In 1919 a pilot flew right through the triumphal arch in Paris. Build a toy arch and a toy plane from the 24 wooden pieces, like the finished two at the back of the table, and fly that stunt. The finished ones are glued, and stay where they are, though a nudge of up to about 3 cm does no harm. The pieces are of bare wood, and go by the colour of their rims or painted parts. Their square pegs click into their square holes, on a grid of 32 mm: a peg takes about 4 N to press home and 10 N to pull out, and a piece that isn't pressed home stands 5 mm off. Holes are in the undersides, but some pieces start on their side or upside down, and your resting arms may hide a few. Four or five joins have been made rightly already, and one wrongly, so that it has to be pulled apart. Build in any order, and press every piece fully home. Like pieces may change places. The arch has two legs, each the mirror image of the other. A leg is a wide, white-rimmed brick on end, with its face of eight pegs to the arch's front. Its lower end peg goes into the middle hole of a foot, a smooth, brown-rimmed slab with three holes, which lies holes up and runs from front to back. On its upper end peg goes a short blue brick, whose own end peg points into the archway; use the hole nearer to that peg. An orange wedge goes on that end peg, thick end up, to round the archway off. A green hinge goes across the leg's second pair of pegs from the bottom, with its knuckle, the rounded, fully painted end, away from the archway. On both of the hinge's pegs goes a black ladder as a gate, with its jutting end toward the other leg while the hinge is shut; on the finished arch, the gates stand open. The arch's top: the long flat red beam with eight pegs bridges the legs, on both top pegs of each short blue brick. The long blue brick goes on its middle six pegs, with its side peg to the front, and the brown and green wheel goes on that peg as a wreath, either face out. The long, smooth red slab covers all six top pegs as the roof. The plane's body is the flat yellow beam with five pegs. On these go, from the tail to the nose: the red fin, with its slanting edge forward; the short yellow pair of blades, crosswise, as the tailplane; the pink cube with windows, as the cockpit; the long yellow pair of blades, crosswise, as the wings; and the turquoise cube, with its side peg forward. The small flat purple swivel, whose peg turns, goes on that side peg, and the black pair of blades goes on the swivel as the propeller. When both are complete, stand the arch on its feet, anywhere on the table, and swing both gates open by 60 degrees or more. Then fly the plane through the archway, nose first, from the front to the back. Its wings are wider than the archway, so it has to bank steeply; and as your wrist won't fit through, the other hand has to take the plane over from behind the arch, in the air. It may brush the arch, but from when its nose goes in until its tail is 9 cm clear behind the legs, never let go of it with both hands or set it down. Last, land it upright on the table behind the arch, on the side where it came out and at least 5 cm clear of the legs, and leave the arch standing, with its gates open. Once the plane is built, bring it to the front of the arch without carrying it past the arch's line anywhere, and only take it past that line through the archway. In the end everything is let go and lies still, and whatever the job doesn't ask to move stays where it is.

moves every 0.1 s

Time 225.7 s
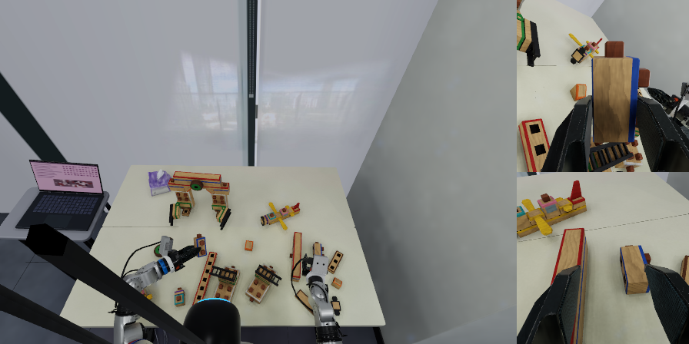C547 R558726355512534593599506485048e554711268 L454703353578515561554435447032e412710286

R523509481494512501500
R525510477493513501500
R522509478494512501500
R522508477494512500500
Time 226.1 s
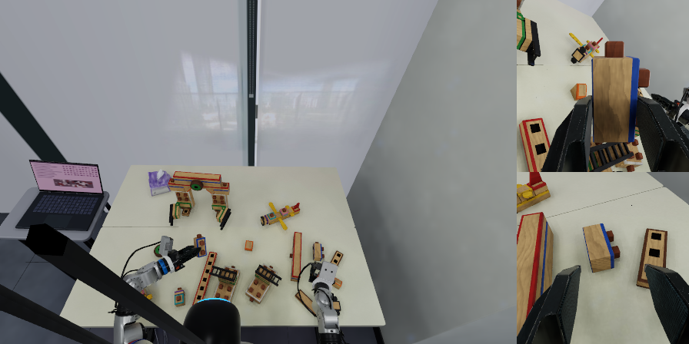C547 R568730347527542587594507467048e554711263 L454703353578516561555435447032e412710286

R522507476494512500500
R522508475493512500500
R513504485496507499500
R510503487497505499500
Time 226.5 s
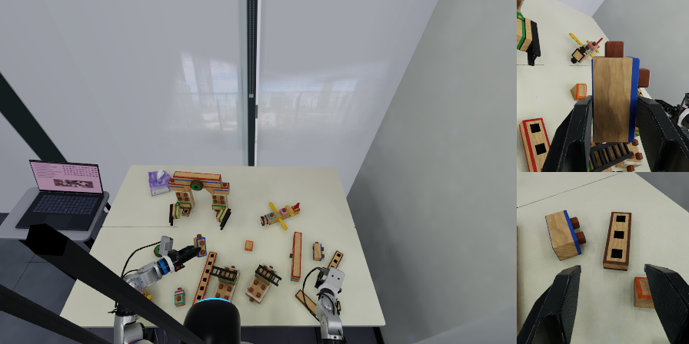C547 R574732340537547580590506456048e553710260 L454703353578516561555435447032e412710286

R510503487496505498500
R511503485496506498500
R508502488496505499500
R507502489497503499500
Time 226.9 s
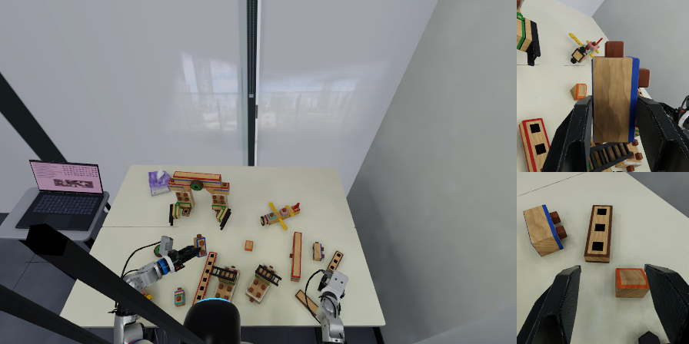C547 R577733336543550576586504449048e553710258 L454703353578516561555435447032e413710286

R506502491497502499500
R506501491498503498500
R506501491497503498500
R506502491497503498500
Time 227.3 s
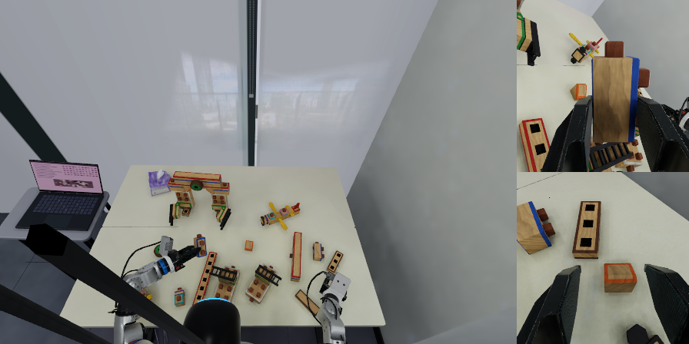C547 R579734334546551573584503446048e553710257 L454703353578516561555435447032e413710286

R504501493498501498500
R502500496
R501500497 Le503503502
R500499498 Le503503502
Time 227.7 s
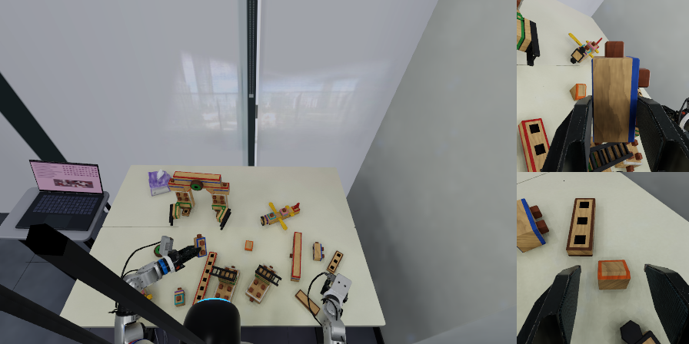C547 R580734333547552572583502445048e553710256 L454703353578515561554435447032e413710286

R500499498
R500500498
hold
hold
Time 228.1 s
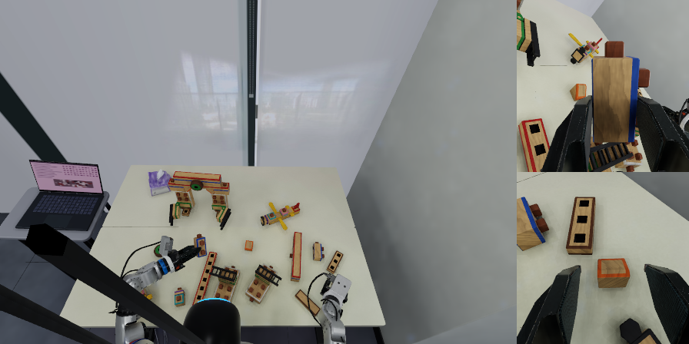C547 R580734332547552572583501445048e553710256 L454703353578515561554435447032e413710286

hold
hold
hold
hold
R504508504
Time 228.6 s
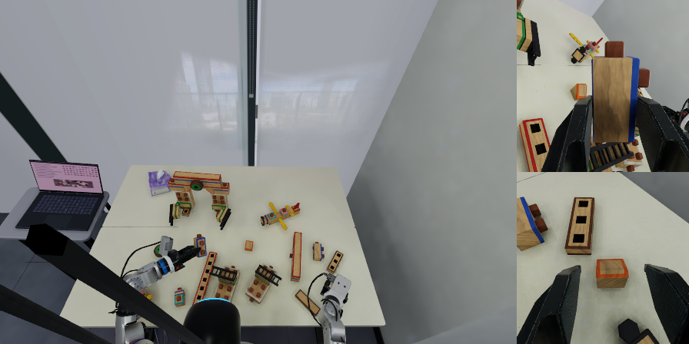C547 R580734332547552572583501445048e553710256 L454703353578516561555435447032e413710286

R507516506
R509519507
R507519505
R505516505
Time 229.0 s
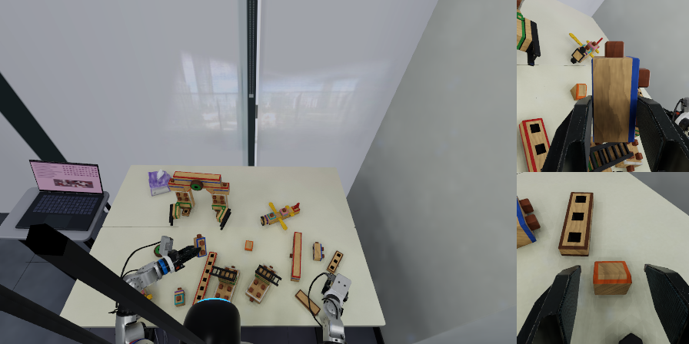C547 R582739335547551572584500445048e552711259 L454703353578516561555435447032e413710286

R504514504
R503512504
R502509503
R502508503
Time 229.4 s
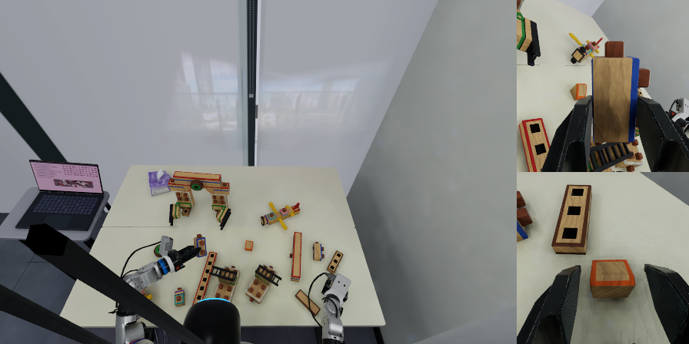C547 R583742336547551572584500445048e552712260 L454703353578516561555435447032e413710287

R502508503
R502509504
R501508503
R500505502499500501460
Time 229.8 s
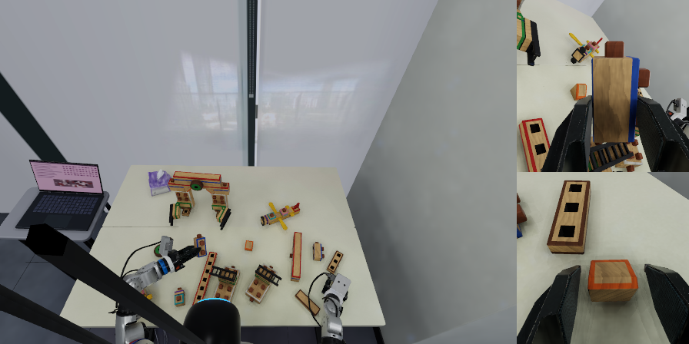C547 R584745337547551572584500445048e551713262 L454703353578516561555435447032e413710287

R499503501500500501460
R499502501500500501465
R499502501500500501470
R499502501500500501470
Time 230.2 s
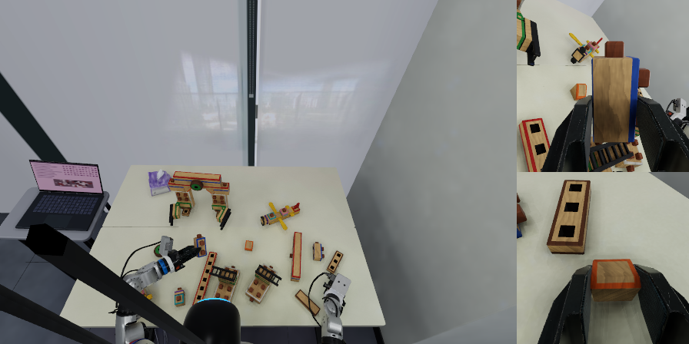C547 R584745337547551572584500445031e551713262 L454703353578516561555435447032e413710287

R499502501500500501470
R499502500
R499502500
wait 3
R499495500 L503498502503501505490
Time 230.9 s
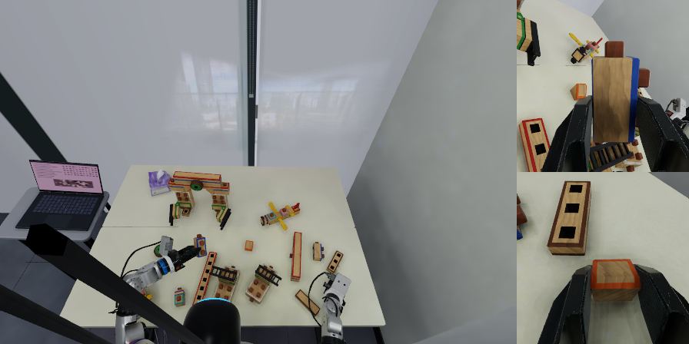C547 R584745337547551572584501445031e551713262 L454703353578516561555436447032e413710287

R499489500 L507495504506501510490
R497480501 L510496504509502515490
R496471503502499501490 L510498505511502517490
R485470511505495505490 L509500505511502518490
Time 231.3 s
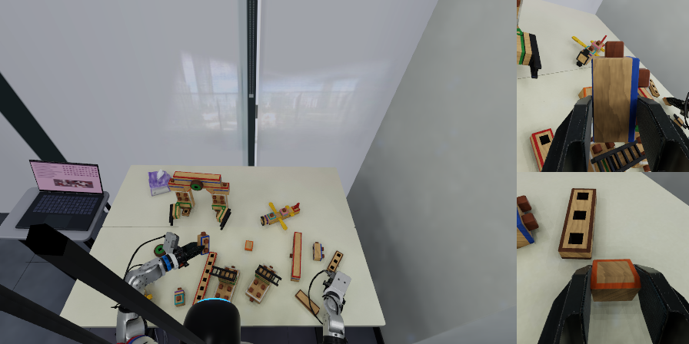C547 R583741337545553572584501446031e552712262 L457701354577521561561449440032e413708289

R474474517507491508490 L509500505511503517490
R474481516507491508490 L506501503508502513490
R471481517508490508490 L505502503508502513490
R468481518509489509490 L506502503509502514490
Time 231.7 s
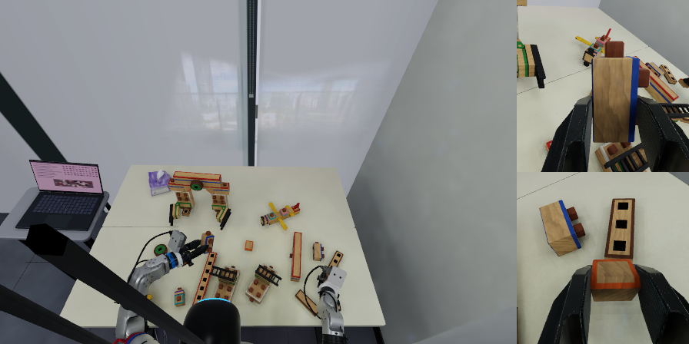C547 R573735343531552579589514456031e553711263 L461701355575527561566469432032e413706291

R471483517508490508490 L505501504508502512490
R469484515508489509490 L506502503508502512490
R465485515509488510490 L506503503509502513490
R468485513508490509490 L505502502509502512490
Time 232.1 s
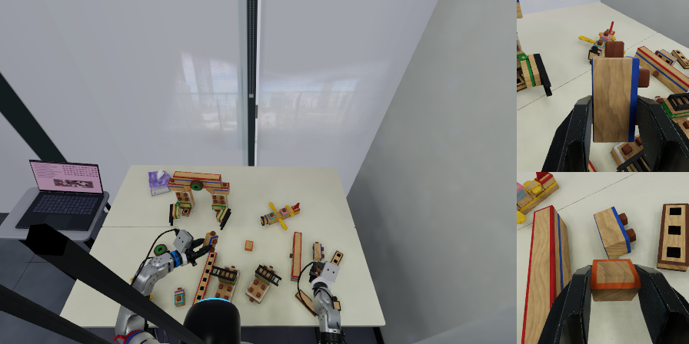C547 R562732348515548587591527469031e552712265 L463702356573532561567485427032e413704293

R467483513509489509490 L505503502509503513490
R465481513509488509490 L505503502510503514490
R468483511508489508490 L505502503509503512490
R467481510509489508490 L505503502509503512490
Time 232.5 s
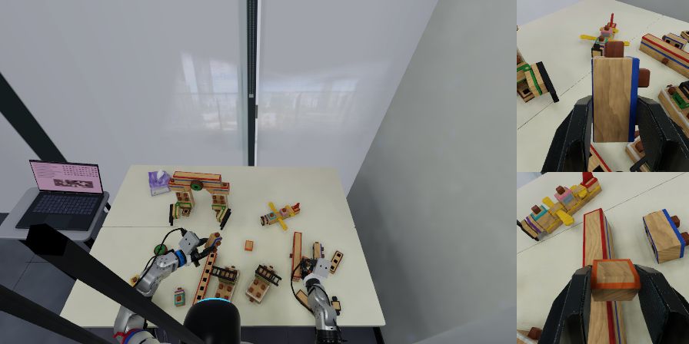C547 R552728352500541591591538483031e551714267 L466702356571535561564502424032e413702294

R464479509510488509490 L506504502510504513490
R468480508509490508490 L505504501508503512490
R468479507509489509490 L506504500509504512490
R465477506510488509490 L507504500510504513490
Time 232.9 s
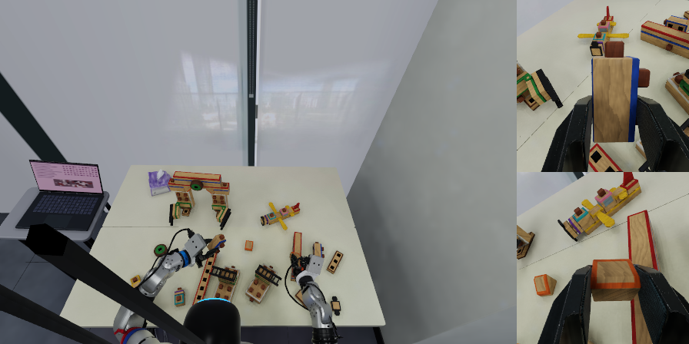C547 R541723354484533593588547498031e550715268 L469704355570539560558518421032e413701295

R469479505509489508490 L505503501509504511490
R468477504510489508490 L507504500509504511490
R466475503510488509490 L507505499510505512490
R469477502509489509490 L507504499509504511490
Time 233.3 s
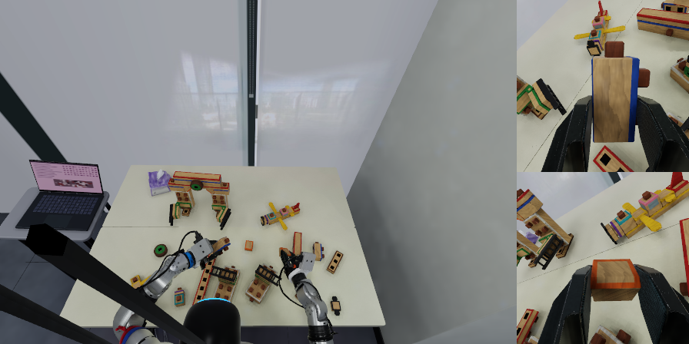C547 R530717356470521593582555514031e548717271 L472705354569542559549533420032e413699296

R469476500509488509490 L508504498509505512490
R466474498510487509490 L510506497510506513490
R470477498510489508490 L508505498509506511490
R469476497510489508490 L512504497509506511490
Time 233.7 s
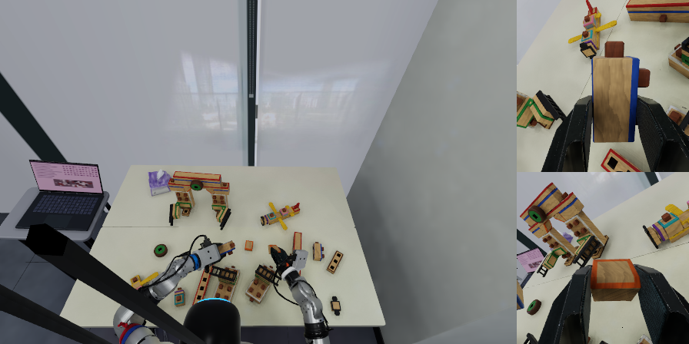C547 R520711356456510589574560530031e547718273 L476707353568545558537547420032e414698297

R467473496511488509490 L516501496510507511490
R472476496510489507490 L515501496509506510490
R472477493509489507490 L506502499505502506490
R473477492509489507490 L500501502502499502490
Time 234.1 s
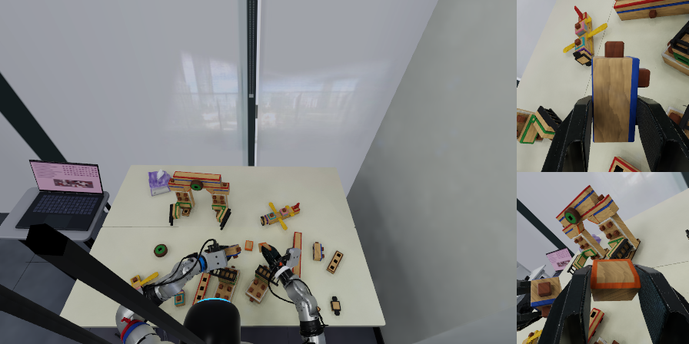C547 R511705355445497584564562544031e545719275 L481708350568547556527555421032e415697299

R472476492510489508490 L499499503
R482483495507493506490e492505506 L499498504
R484487495506495504490 L498498504
R485489495505495503490 L498498504
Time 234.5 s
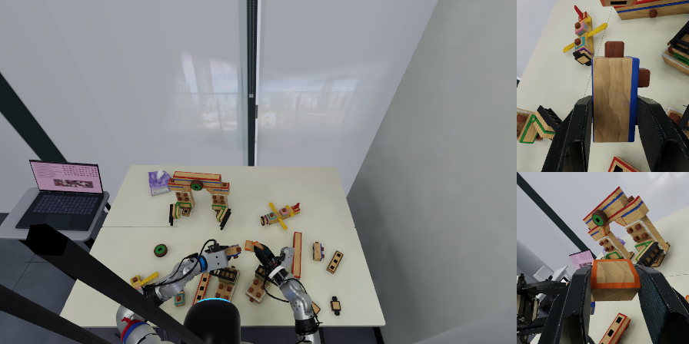C547 R505701353439488579556564553031e542721277 L481708350567547557527556421032e415697299

R484489495506495503490 L498498504
R485490495505495503490 L499498502
R488490496505496503490 L499499502
R489490496505496502490
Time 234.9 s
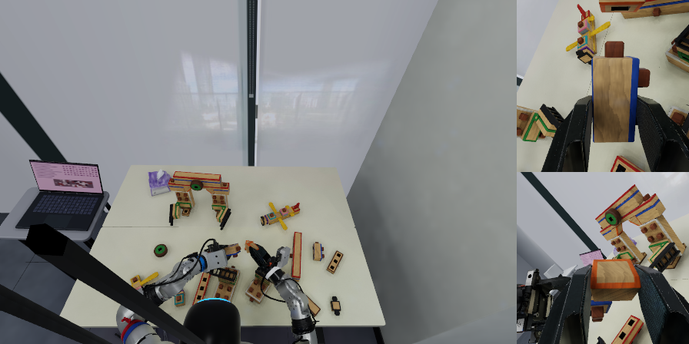C547 R500699352435483575551563558031e540722278 L480708351567547558528556422032e415697299

R489491496504497502490
R490492497504497502490
R490491497504497502490
R493492497504498502490
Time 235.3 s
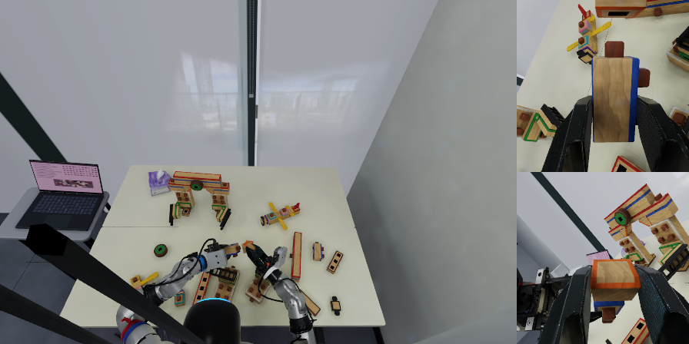C547 R497697351434480572548562562031e539722278 L480708351567547558528556422032e415697299

R496494498
R498495499
R498496499
R498496499
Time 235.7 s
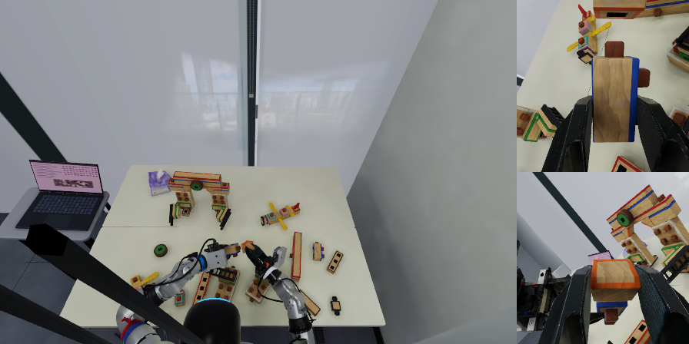C547 R497697351434479572548562562031e539722278 L480707351567547558528556422032e415697299

R498496499
R498496499
R499496499
R499497499
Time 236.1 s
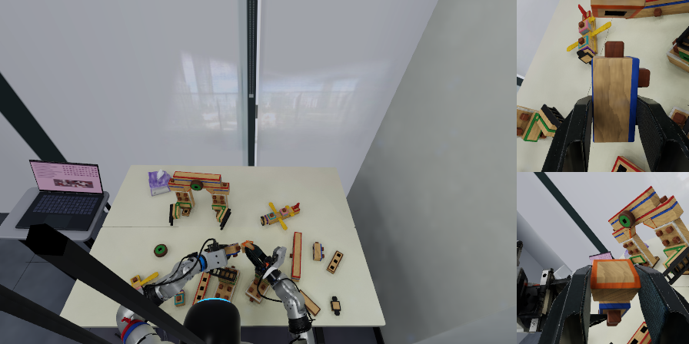C547 R496696351433478571547562563031e539722279 L480707352567547558528556422032e415697299

hold
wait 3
L503496498501501500490
L505492497502502500490
L507491497
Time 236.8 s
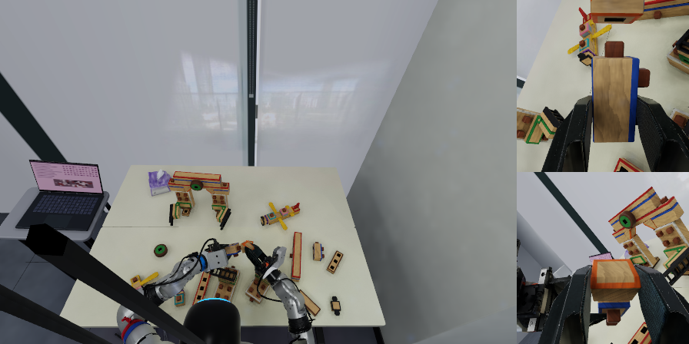C547 R496696351434478571547562563031e539722279 L481706351567546558527558423032e416696300

L507493498
L505497498
L503499498
L501500498
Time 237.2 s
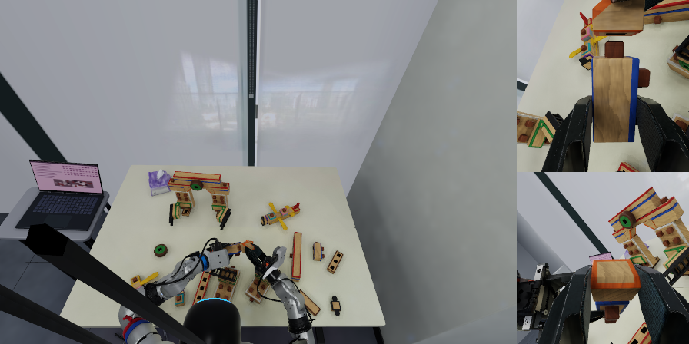C547 R496696351434478571547561563031e539722279 L482705351567546558527558423032e417696301

L501500499
hold
hold
L502499499
L502499499
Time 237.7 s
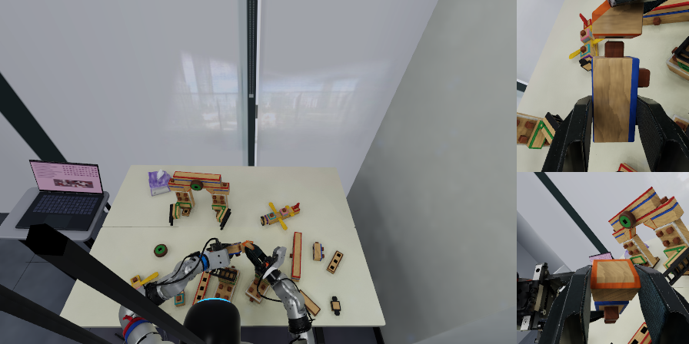C547 R496696351434478571547561563031e539722279 L483704351568545558527558423032e417696301

L502499499
L502500499
L502500499
hold
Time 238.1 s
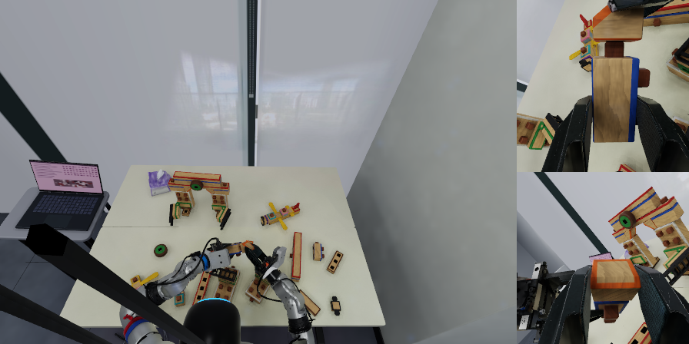C547 R496696351434478571547561563031e539722279 L483704351568545558527558423032e417696301

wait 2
L501500499
hold
L501500499
L501500500
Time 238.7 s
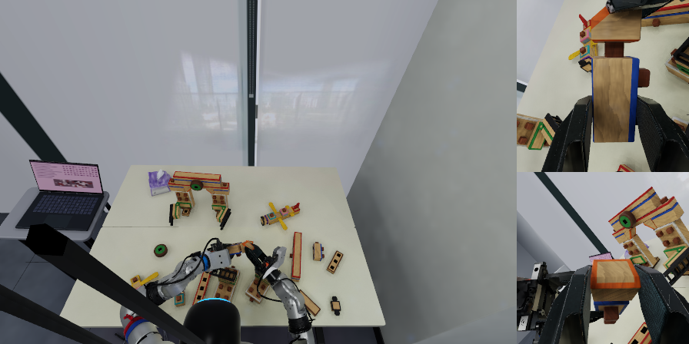C547 R496696351434478571547561563031e539722279 L483704350568546558527558423032e417696302

hold
L501499500
hold
L501499500
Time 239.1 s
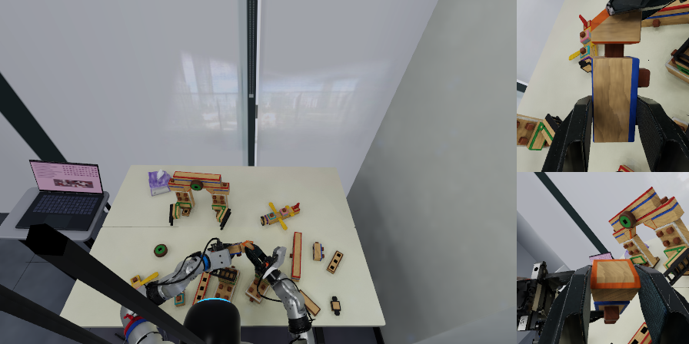C547 R496696351433478571547561563031e539722279 L484704350568546558527558423032e418695302

L502499500
L502499500
hold
hold
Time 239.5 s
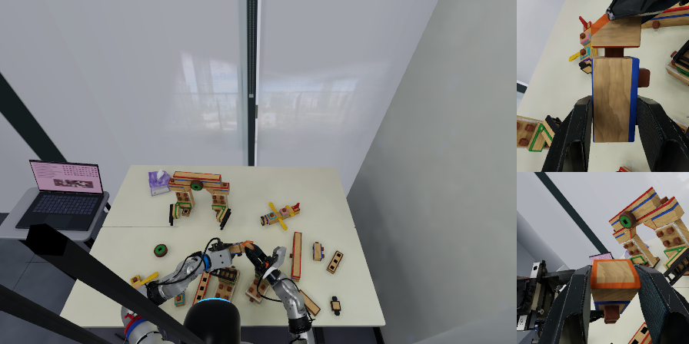C547 R496696351433478571547561563031e539722279 L484703350568545558527558423032e418695302

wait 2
R498502500499499499490 L503498499
R497503499 L505496498500501499490
R496505499 L507495497
R495505498499498499490 L507495497502502499490
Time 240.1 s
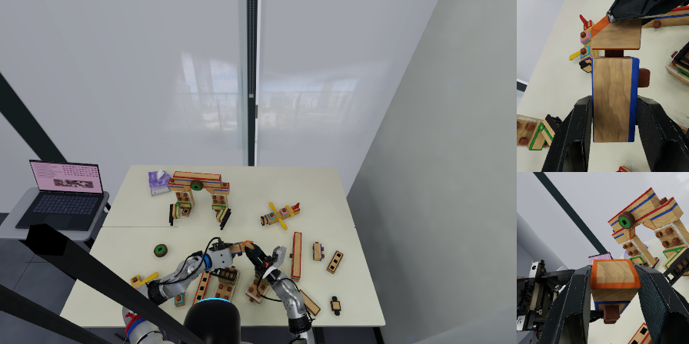C547 R496696351434478572548561563031e539722279 L485703351567546558528558423032e419695303

R494506497498497499490 L508494496502503498490
R492508496497496499490 L510493494502505498490
R492509496497496498490 L512492493502506497490
R493508497497497498490 L510492494502505497490
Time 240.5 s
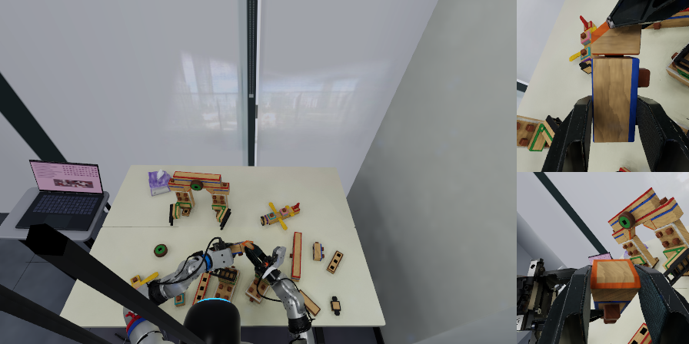C547 R496696351434478572548561563031e539722279 L485703350567546558527558423032e419695303

R495507497497497498490 L509493495502504498490
R496507498498498499490 L508493495502504498490
R496506498498498499490 L508494495502504498490
R496506498498498499490 L508493495502504498490
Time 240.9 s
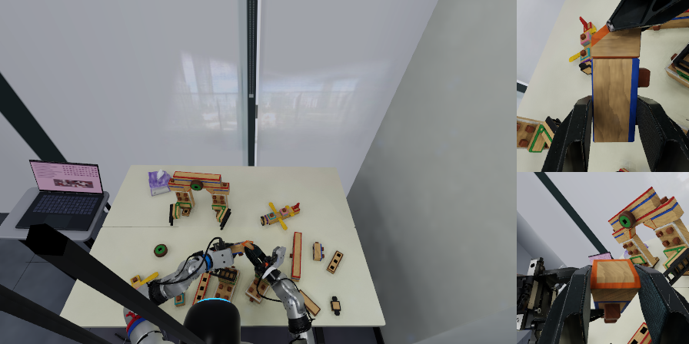C547 R496696351434478571548561563031e539722279 L485703350567546558527558423032e419695303

R496506498498498499490 L508493495502504498490
R496505498 L508494495502504498490
R496506498 L507494495502504498490
R496505498 L507494496502503498490
R496505498498498499490 L507494496502503498490
R496505498498498499490 L507494496502503498490
R496506498498498499490 L507494495502504498490
R496506498 L507494495502504498490
R496506498498498499490 L507494496502504498490
R496506498498498499490 L507494496502504498490
R496505498 L507494496502503498490
R496505498 L507494496502503498490
R497504499 L505496497501502499490
R498503499499499499490 L503498498500501499490
R499501500 L501500500500500500490
R500500500500500500490 L499500501500500500490
R501499500 L497502502499499500490
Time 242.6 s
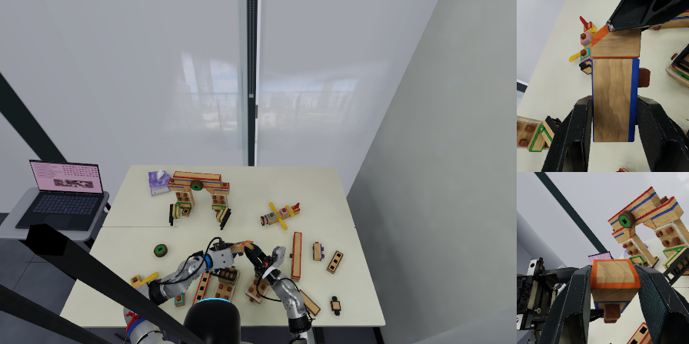C547 R496696351434478571548561563031e539722279 L485703350567546558527557423032e419695303

L498502502
hold
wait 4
R499500500 L500500500
R500500500
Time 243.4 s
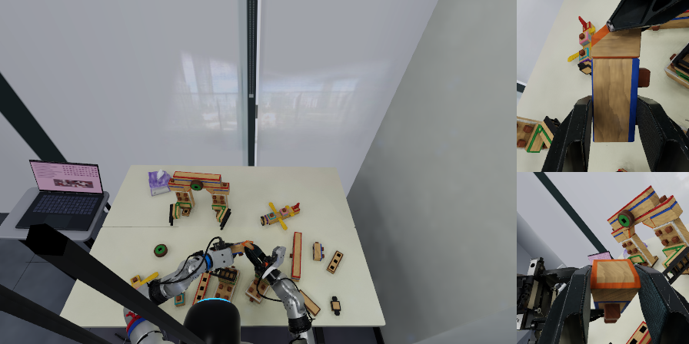C547 R496696351434479572548561563031e539722279 L485703351567546558527557422032e419695303

L500499500500500500514
L500499500500500500511
L500499500500500500510
R503497502
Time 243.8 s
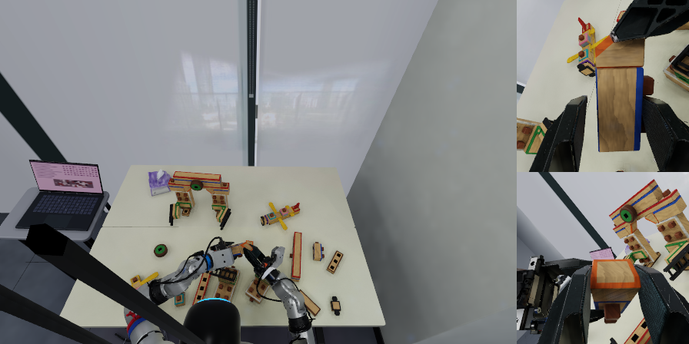C547 R495697351432480570547562563031e539722279 L486703350568546557528556422041e419695304

R503498502
R502498502
R502498502
R502499502
R502500501
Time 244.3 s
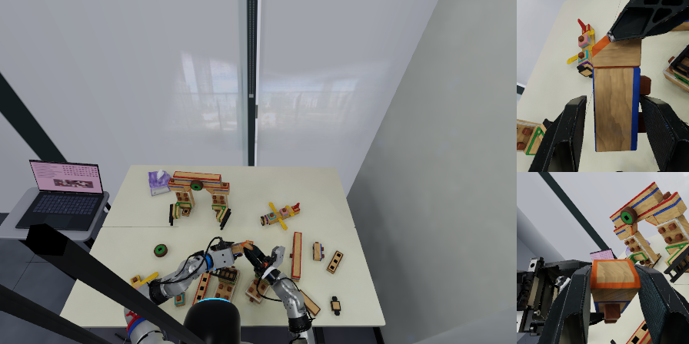C547 R495697351432479570547561564031e539722279 L486703350568546557527556422042e420695304

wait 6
R511502503497504495490 L493501499
R522504505493507491490 L487501497
R531507505491509487490 L479502494
R534508503490510486490 L476501492
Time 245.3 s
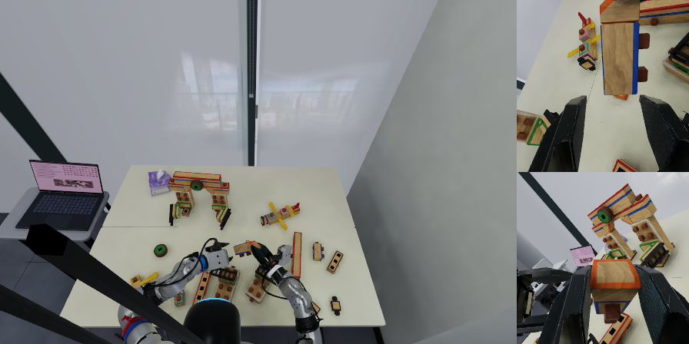C547 R504699353438493578560560554031e544719278 L481704349567547558528556422042e416695300

R537510502490510485490 L479497490503505499500
R537509500490510485490 L486493488505509498500
R537508499491510484490 L504488489507515497500
R537507498491510484490 L518486492509519498500
